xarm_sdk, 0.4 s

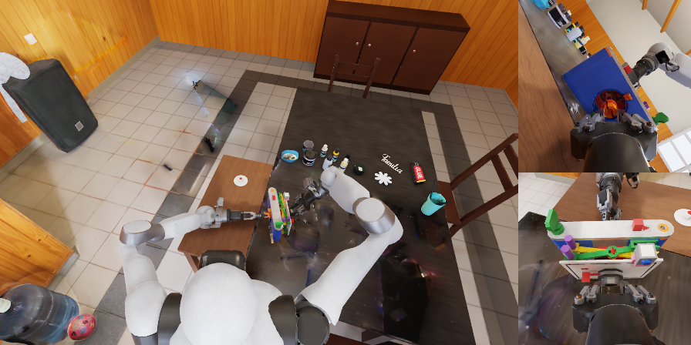R 526 -245 65, -6 50 -86, 99 12 -1, 36. L 510 -115 59, 5 -100 -4, -50 -6 87, 25. Camera -119 -62 1162, 63 -1 -77, 1 -100 2
right.set_servo_cartesian([526.4, -244.7, 64.6, -179.7, -30.4, 96.5])
right.set_gripper_position(341)
left.set_servo_cartesian([509.7, -114.6, 59.0, 92.6, -30.0, 1.3])
left.set_gripper_position(235)

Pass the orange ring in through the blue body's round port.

right.set_servo_cartesian([526.4, -245.0, 64.7, -179.7, -30.3, 96.4])
right.set_gripper_position(0)
left.set_servo_cartesian([511.4, -126.7, 59.1, 92.7, -29.9, 1.3])
left.set_gripper_position(0)
